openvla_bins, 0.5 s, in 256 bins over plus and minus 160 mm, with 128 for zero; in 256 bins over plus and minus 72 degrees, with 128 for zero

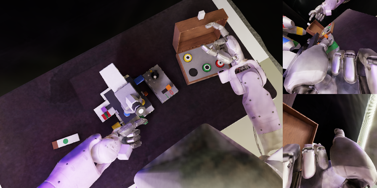R 232 -202 817, -96 -27 7, -27 87 -42, 78, tips -66 -49 200, -64 -138 200, -28 -76 100, -9 -79 93, 9 -87 83. L 15 109 877, 91 -38 14, 1 35 94, 21, tips -47 81 195, -47 111 195, -23 75 103, -3 77 97, 16 85 87. Camera 952, 0 -20 -98

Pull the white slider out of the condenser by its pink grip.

128 128 128 128 128 128 217 128 128 128 128 128 128 128 128 128 128 128 128 128 128 128 139 141 124 128 128 127 13 128 128 128 128 128 128 128 128 128 128 128 128 128 128 128
